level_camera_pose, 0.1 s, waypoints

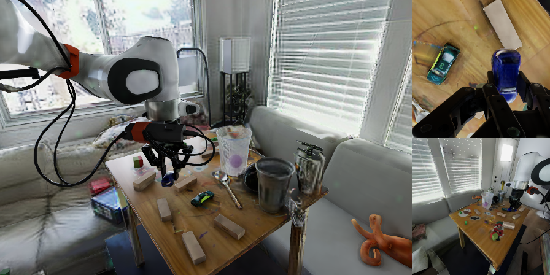R -112 336 540, -1 100 -1, -98 -1 18, 31. Camera 416, -1 39 92, 100 4 0
R472584385499600499402499518031

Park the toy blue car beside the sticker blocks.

R469585398500600500405500530000
